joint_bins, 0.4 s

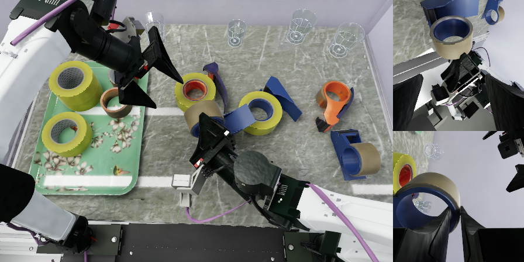R joints 64 76 29 37 19 -95, 248 5 212, 69 70 -17, 2 22 98, 13. L joints -17 99 100 -72 39 -41, 293 88 267, 6 -67 -74, 27 -70 66, 86. Camera -1 2 731, 40 3 -92, 3 -100 -2

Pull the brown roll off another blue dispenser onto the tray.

128 139 128 146 122 117 0 127 127 127 129 129 127 254
